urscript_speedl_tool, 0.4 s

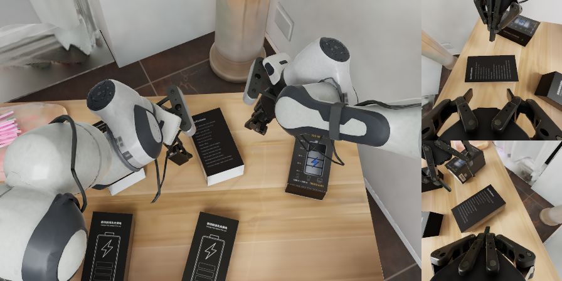R 101 1172 646, -42 91 2, 23 9 97, 0. L -68 1172 595, 42 90 15, 33 1 -94, 87. Camera 1274, 0 89 46, 100 0 0

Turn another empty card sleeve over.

speedl(in_tool([0.001, -0.003, 0.008, 0.02, 0.00, 0.01]), a=5) # right
rq_move(255) # right
speedl(in_tool([-0.011, -0.008, 0.003, 0.00, 0.00, -0.02]), a=5) # left
rq_move(1) # left
